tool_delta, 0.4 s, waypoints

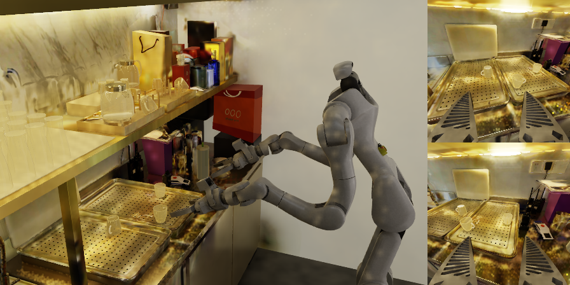R 3 874 1978, -88 47 8, 9 0 100, 118. L -134 874 1581, -74 47 48, 55 0 84, 119. Base. Camera 1069, 0 34 94, 100 0 0

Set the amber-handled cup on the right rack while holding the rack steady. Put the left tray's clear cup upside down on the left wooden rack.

R500500500 B521501502
